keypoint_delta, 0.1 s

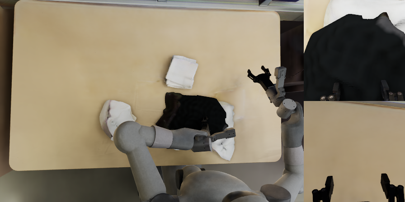R 677 1215 196, -22 58 78, 96 1 26, 71. L 445 1308 -91, 41 87 29, 25 20 -95, 62. Camera 1403, 11 99 3, 99 -11 0

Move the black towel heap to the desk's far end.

R500500500500500500500500500 L498506501488494538508510461
